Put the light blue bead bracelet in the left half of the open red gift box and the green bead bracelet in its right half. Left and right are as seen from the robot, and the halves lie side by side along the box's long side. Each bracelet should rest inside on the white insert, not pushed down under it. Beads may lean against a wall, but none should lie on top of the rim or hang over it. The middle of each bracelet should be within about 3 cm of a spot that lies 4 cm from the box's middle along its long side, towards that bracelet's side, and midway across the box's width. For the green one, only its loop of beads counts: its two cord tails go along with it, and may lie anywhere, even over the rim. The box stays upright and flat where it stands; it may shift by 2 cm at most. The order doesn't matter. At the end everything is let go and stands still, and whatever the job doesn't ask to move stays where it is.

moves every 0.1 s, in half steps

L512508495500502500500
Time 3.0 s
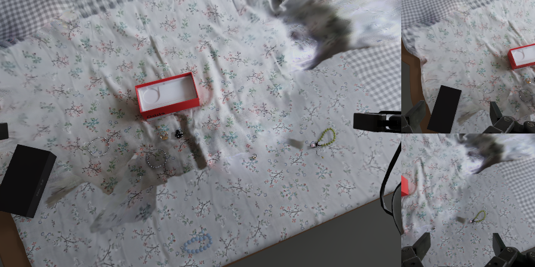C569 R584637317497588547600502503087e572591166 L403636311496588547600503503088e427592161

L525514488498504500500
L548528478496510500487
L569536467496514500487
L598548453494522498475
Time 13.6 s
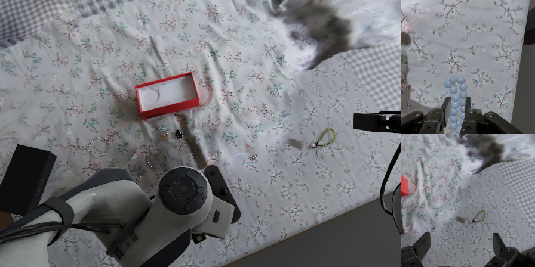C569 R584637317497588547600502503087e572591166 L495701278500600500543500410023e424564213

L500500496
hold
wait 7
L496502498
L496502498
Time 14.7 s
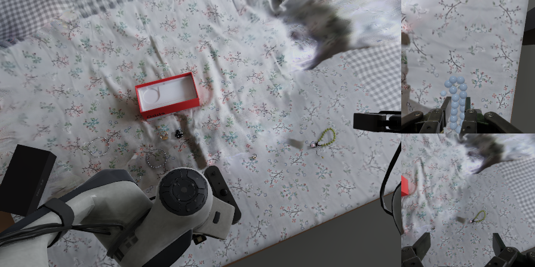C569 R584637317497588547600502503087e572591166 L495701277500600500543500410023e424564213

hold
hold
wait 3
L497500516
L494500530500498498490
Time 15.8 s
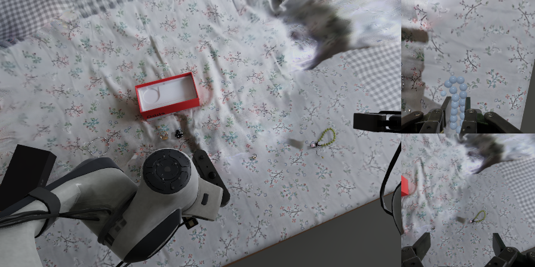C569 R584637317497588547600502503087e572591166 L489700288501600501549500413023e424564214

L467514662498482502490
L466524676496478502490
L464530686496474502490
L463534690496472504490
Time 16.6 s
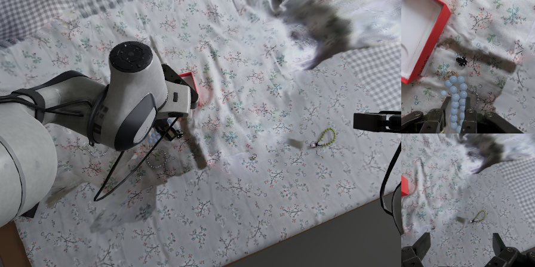C569 R584637317497588547600502503087e572591166 L475698336503600502570499428023e431567244

L458538677495474508490
L461538666495476508490
L465540642495482508490
L471540622495484508490
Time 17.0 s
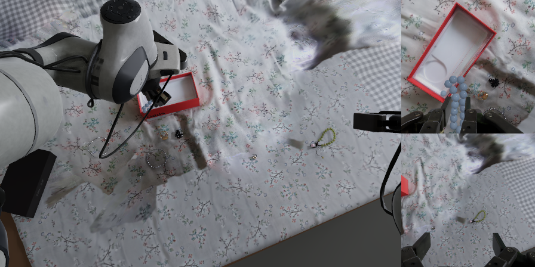C569 R584637317497588547600502503087e572591166 L470699358504600502577498436023e432572258

L475540594495490508490
L478538575495492510490
L482538549497496510490
L485536533497496510490
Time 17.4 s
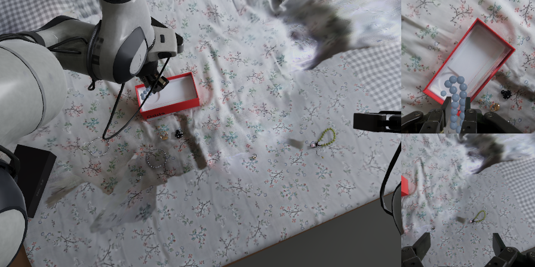C569 R584637317497588547600502503087e572591166 L468699367504600501578498438023e432576265

L486536521497498508490
L487534515497498508490
L487534515497498508490
L487534515497498508490
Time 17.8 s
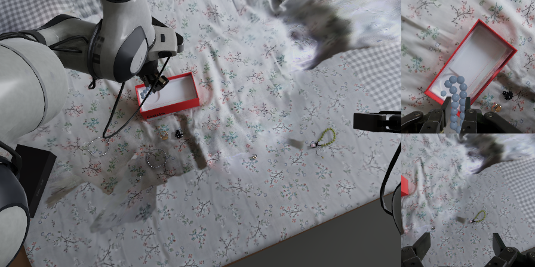C569 R584637317497588547600502503087e572591166 L468700368503600501578498438023e433576266

L489532513497496508490
L493526512498496506490
L497516508
L502504504
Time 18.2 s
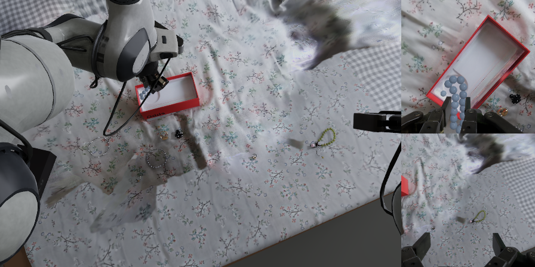C569 R584637317497588547600502503087e572591166 L466704369500600500579500439023e433579270

L502496500
L500492496
L500492494
L501494492
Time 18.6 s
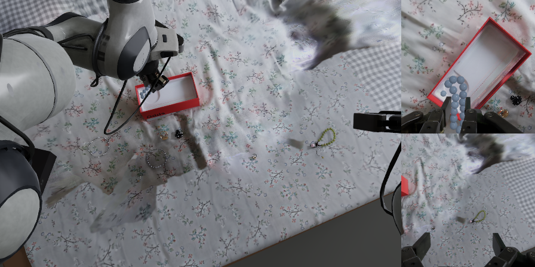C569 R584637317497588547600502503087e572591166 L466704370500600500579500439023e433579270

L501494492
L501494492
L499494492
L496496494
L496498494
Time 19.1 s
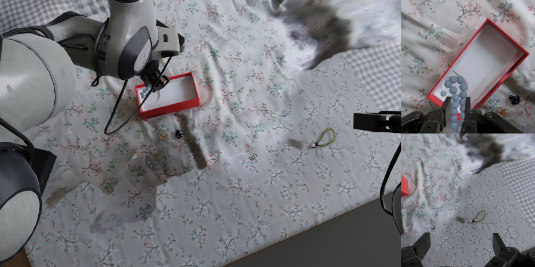C569 R584637317497588547600502503087e572591166 L467703370500600500579500439023e434579270

L496500494
L498502494
hold
hold
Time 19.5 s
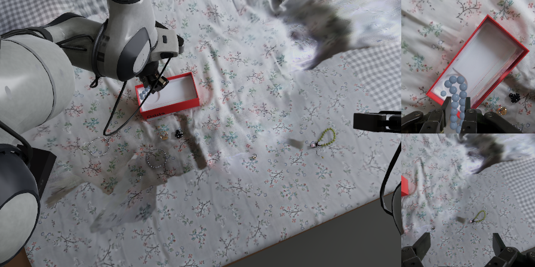C569 R584637317497588547600502503087e572591166 L466703369500600499579500439023e433578269

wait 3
L502510506
L501520508
L501536510500502498490
L503550512500504500490
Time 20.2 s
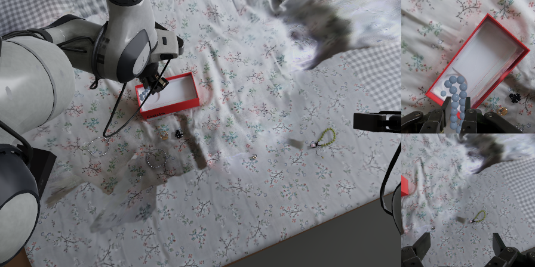C569 R584637317497588547600502503087e572591166 L466705369500600500579500439023e433579269

L503566516
L505574518
L505574516
L505568516
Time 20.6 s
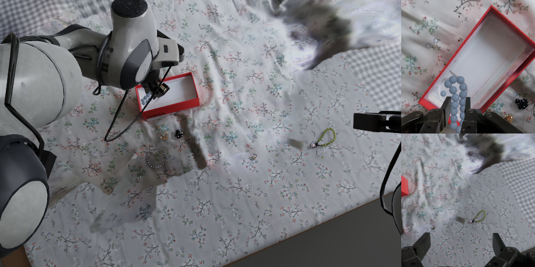C569 R584637317497588547600502503087e572591166 L466712369499600500579500438023e434581273

L505554514
L505542514
L505528516
L505518516
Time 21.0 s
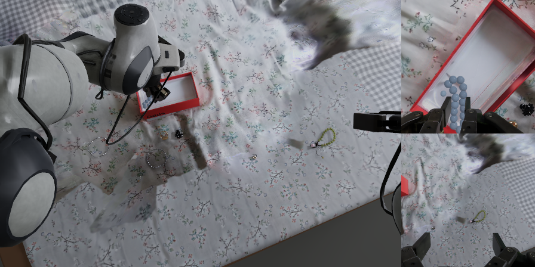C569 R584637317497588547600502503087e572591166 L466717369500600499579500438023e435583275

L505514516500502498519
L505512516500502498519
L505512516500502498519
L503512514500502498510
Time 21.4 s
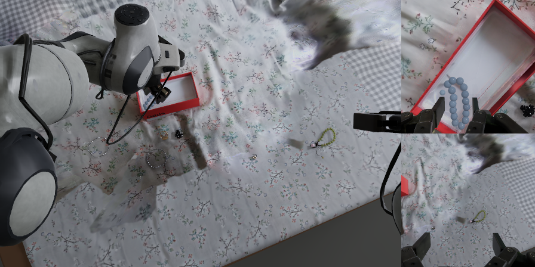C569 R584637317497588547600502503087e572591166 L466718369500600500579500438042e435584276

L503512512
L501510508
L500504504
hold
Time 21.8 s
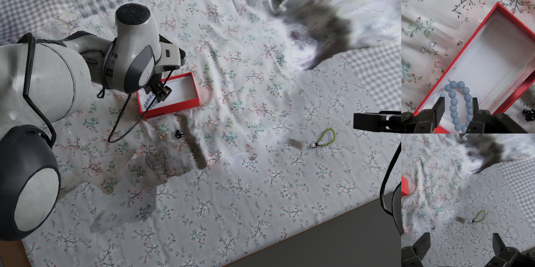C569 R584637317497588547600502503087e572591166 L467719371500600500578500438042e435585277

hold
hold
hold
hold
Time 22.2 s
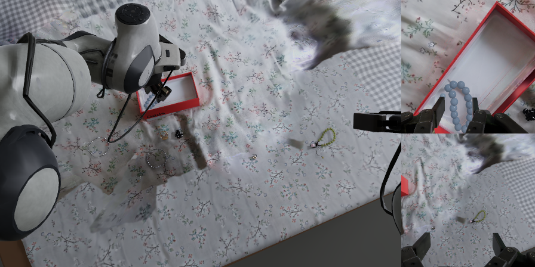C569 R584637317497588547600502503087e572591166 L467719371500600500578500437042e435585277

hold
hold
hold
hold
L504502498
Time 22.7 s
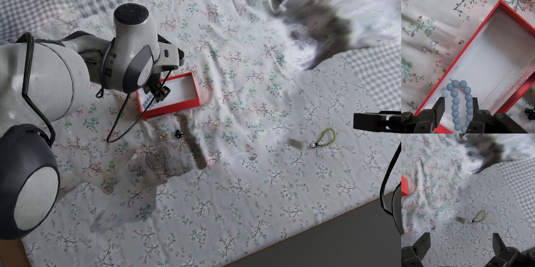C569 R584637317497588547600502503087e572591166 L466719371500600500578500437042e435585277

L506502498
L508498499
L508492501
L506490500
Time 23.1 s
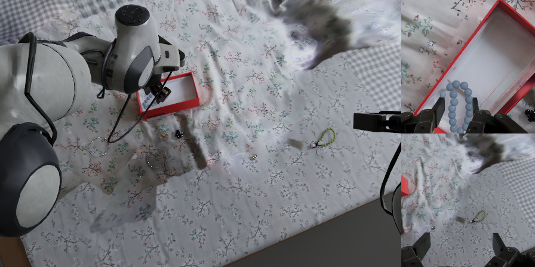C569 R584637317497588547600502503087e572591166 L467720371500600500578500437042e435585278

L502492500
L500494498
L498494498
L498494496
L498494496
L498494496
R504514504498502500500 L498480496
R507528511496504500500 L498464496
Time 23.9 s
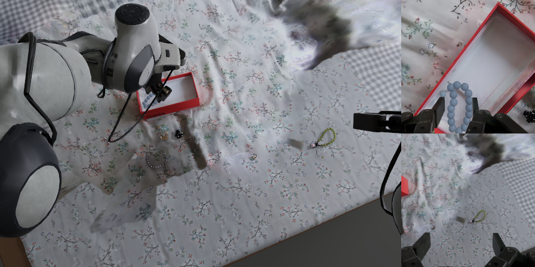C569 R584637317497588547600502503087e572591166 L467719371501600500578499437042e435585277

R512554521492510499488 L496434494500500502506
R520576532490516499488 L493410489498500502506
R529604542482526499476 L474386470498500502527
R536624551476534498486 L456372450498500502522
